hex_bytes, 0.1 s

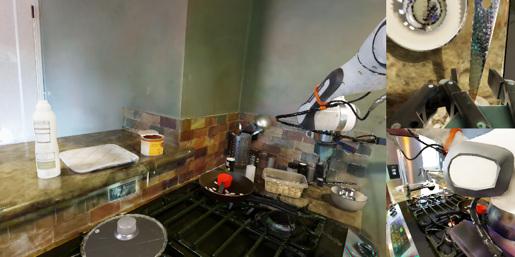R 536 350 812, 7 100 -6, -66 0 -75, 44. Camera 447, 2 21 98, 100 -8 0

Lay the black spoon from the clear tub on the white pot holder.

7FC7FF800800800800806
